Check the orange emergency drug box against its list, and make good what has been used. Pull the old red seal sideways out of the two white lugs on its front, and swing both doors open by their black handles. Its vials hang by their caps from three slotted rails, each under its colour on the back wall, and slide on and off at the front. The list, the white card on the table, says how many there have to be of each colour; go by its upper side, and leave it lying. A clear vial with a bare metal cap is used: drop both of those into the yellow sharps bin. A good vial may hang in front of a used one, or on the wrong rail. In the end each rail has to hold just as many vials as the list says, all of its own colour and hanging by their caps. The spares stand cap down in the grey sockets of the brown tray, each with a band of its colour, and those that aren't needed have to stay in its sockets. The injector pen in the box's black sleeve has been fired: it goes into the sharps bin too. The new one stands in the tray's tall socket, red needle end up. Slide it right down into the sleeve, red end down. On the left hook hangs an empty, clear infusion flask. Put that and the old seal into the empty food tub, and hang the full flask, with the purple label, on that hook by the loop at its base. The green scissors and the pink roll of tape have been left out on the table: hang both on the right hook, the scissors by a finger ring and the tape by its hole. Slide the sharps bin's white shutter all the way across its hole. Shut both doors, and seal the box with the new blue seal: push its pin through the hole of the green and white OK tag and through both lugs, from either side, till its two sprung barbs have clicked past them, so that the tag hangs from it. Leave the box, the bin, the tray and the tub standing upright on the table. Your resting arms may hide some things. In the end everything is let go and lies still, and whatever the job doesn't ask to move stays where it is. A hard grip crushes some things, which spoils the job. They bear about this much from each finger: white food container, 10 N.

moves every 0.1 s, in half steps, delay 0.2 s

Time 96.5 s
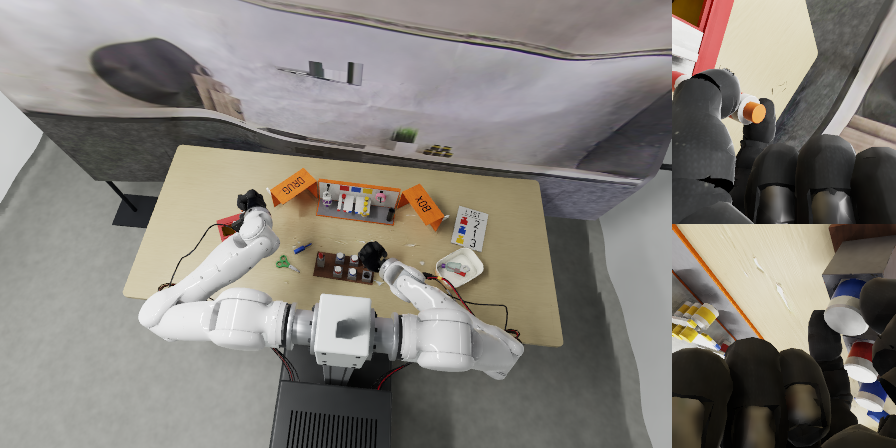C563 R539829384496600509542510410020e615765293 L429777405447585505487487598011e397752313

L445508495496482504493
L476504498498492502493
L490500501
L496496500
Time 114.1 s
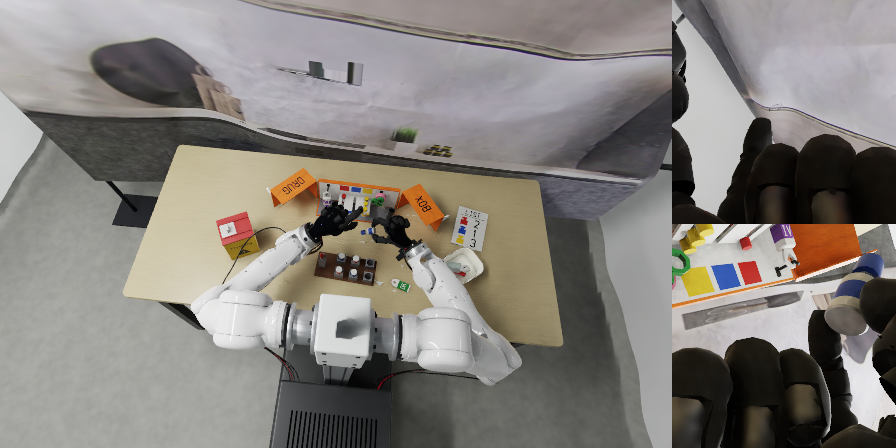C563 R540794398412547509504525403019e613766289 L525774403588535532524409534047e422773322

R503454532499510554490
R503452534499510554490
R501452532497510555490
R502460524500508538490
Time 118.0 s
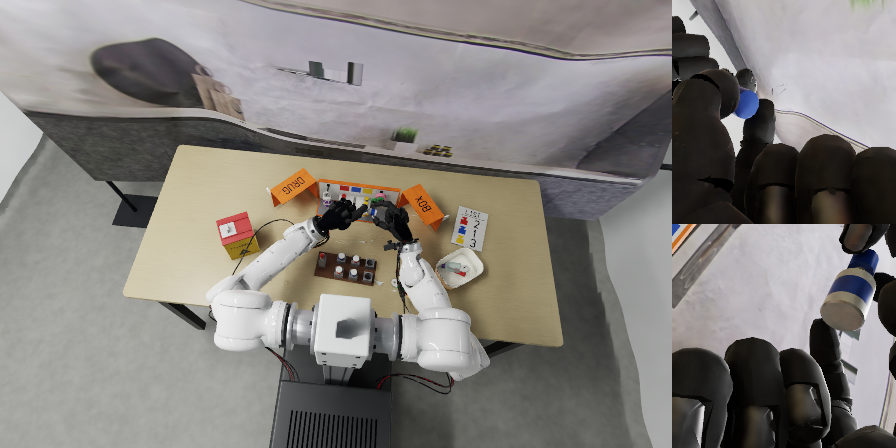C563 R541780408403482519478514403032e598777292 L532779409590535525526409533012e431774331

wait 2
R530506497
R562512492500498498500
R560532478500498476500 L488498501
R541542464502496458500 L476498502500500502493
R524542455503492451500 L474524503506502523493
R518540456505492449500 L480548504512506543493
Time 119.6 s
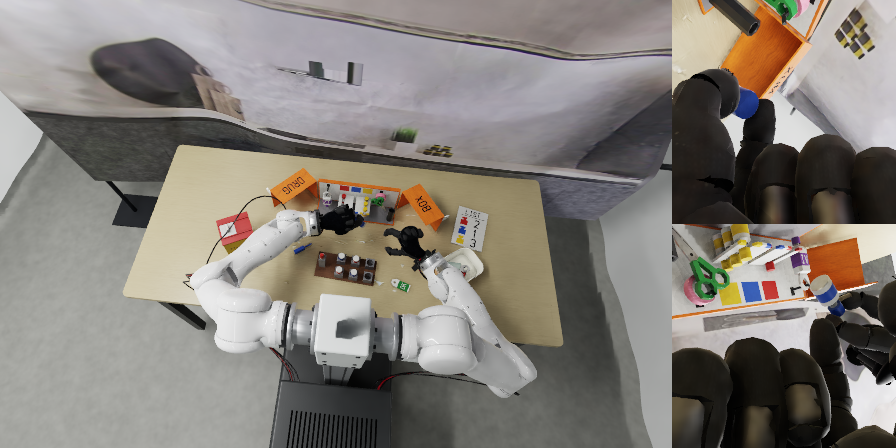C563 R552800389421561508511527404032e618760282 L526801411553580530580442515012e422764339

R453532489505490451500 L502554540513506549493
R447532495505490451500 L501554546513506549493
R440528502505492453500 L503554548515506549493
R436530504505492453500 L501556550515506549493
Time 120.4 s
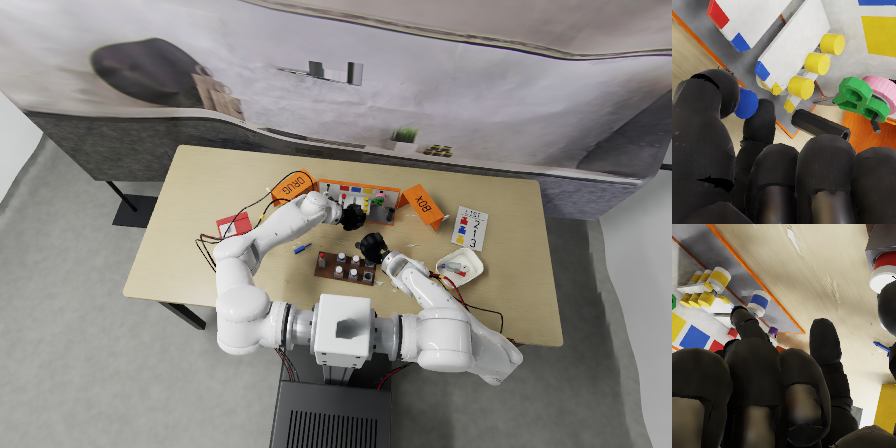C563 R533817386484598507538513409032e613766290 L525823426498590544600502502012e436757355

R488506503501498490500
R496502502
hold
hold
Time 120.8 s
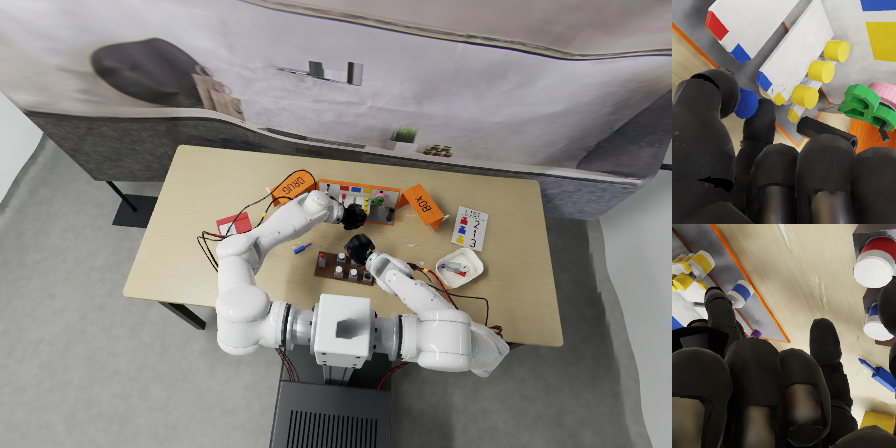C563 R527819387496600508543509410032e608770295 L525824427495589545600504501012e438756356

hold
R500526500
R498550498
R500550496
R502538496
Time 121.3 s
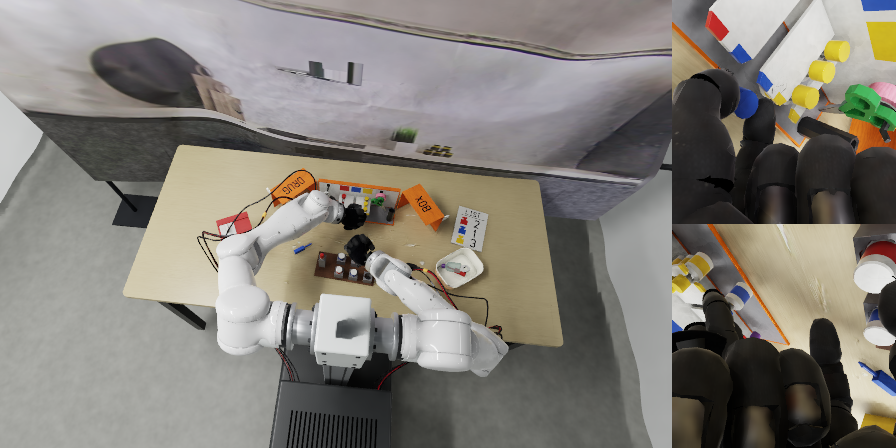C563 R527822387496600509543510410032e607771296 L525825427495589545600505501012e438756356

R502524500
R502516498
R500508498500502500466
R500504498500500502466
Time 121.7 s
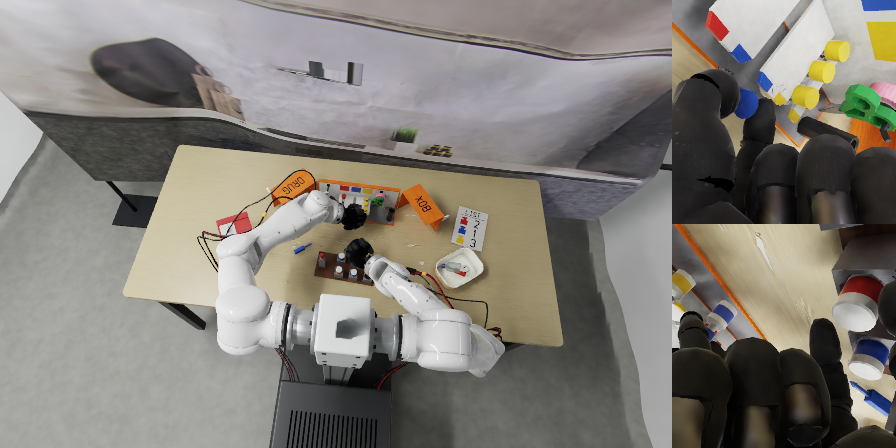C563 R527829387497600508543509410032e606772295 L525825427495589545600505501012e438756356

R502502500500500500484
R504502500500500500484
R502502500500500500484
hold
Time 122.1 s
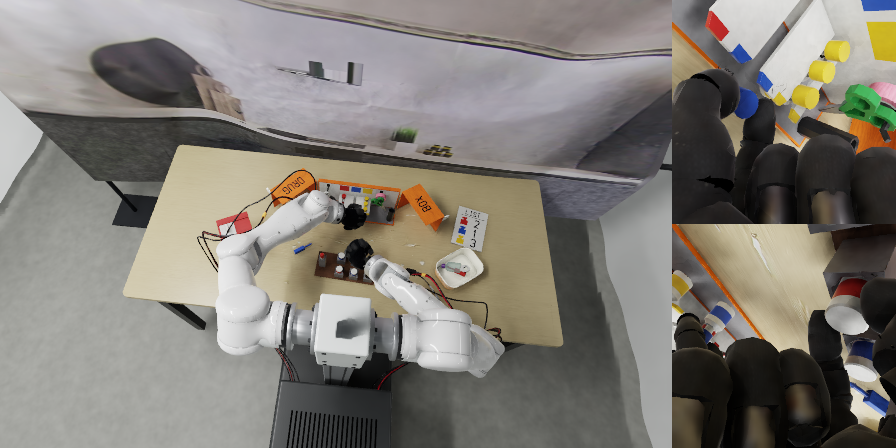C563 R527829387496600508543509410020e606772295 L525825427495589545600505501012e438756356

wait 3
L501498506
L501498512
L501498512
L501500512
L501500514
L501500514
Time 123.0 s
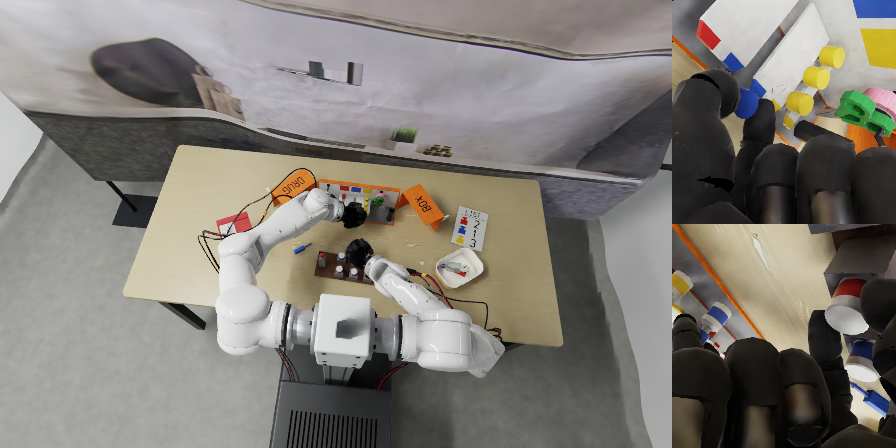C563 R527829387496600509543510410020e606772295 L525824429495589545600504501012e440756357

L501500514
L501500514
L501500512
L501500512
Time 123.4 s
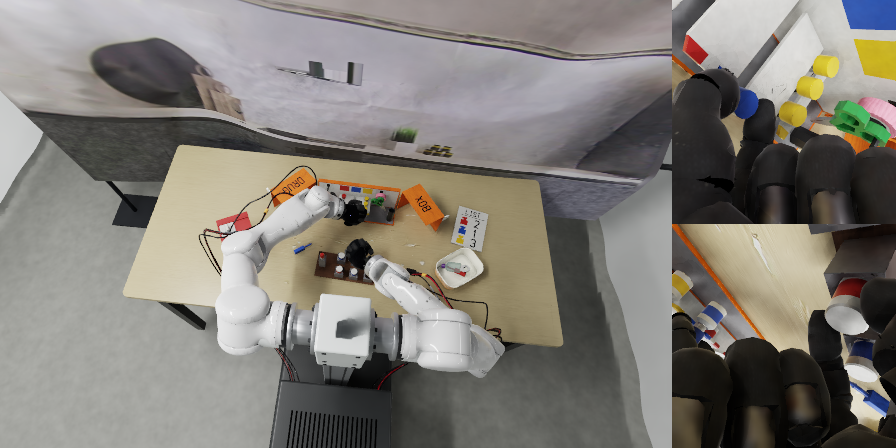C563 R527829387496600509543510410020e606772295 L526824432496589545600504501012e442755358

L501502514
L500500500
L500500500500500500493
hold
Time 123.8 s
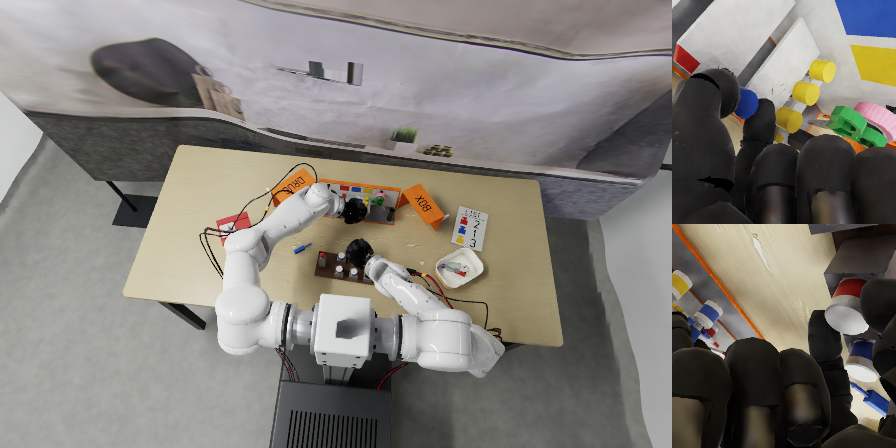C563 R527829387496600509543510410020e606772295 L526824433496590544600504500012e444754359

hold
hold
hold
L500498502
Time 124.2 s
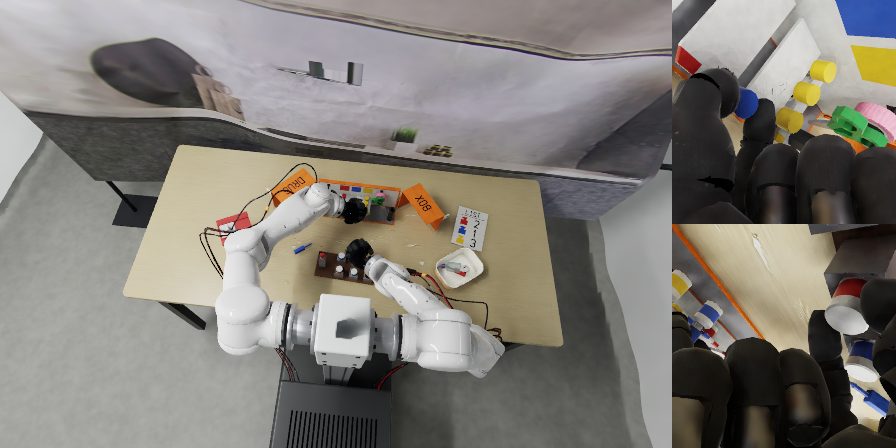C563 R527829387496600509543510410020e606772295 L526824433496590544600504500012e444754360

hold
L503498508
L503498514
L500500500
L500500500500500500493
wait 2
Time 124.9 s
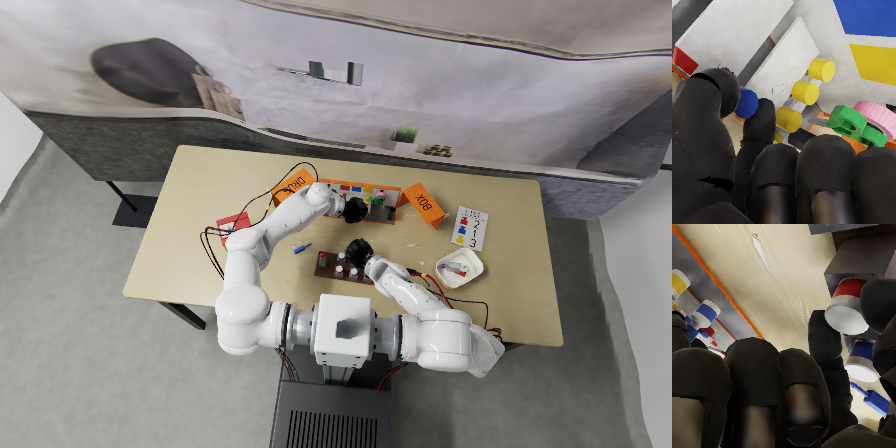C563 R527829387496600509543510410020e606772295 L527824433496590543600504500012e445754360

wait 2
L498500500
hold
L499498506
L499498512
L499500512
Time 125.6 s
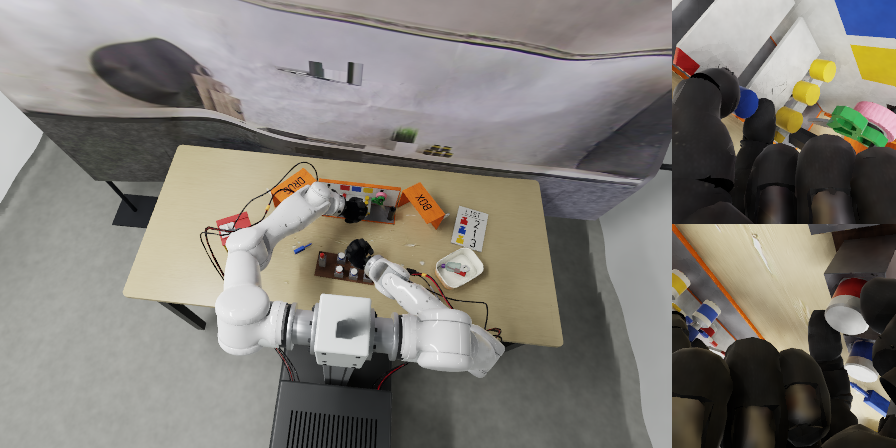C563 R527829387496600509543510410020e606772295 L527824434497590543600504500012e445753360

L500500500500500500493
L500500500
hold
hold
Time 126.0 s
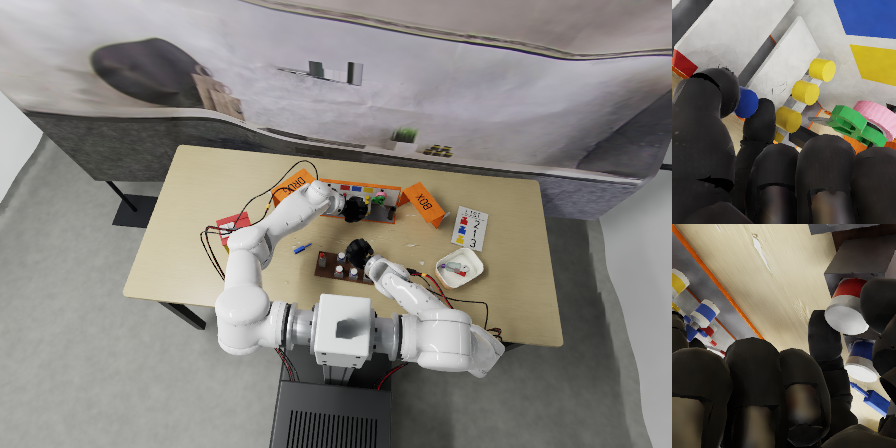C563 R527829387496600509543510410020e606772295 L527824434497591542600504499012e446753361

hold
L498500500495500488493
L498500498490500477493
L497500506492500485493
L497500512
L501500514
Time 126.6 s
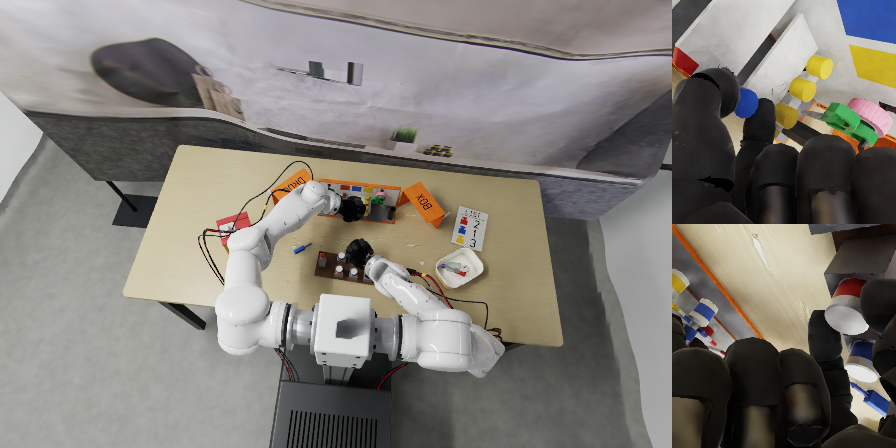C563 R527829387496600509543510410020e606772295 L527824434506592538600494498012e446753360

L501500512
L501500514
L501500512
L499500506
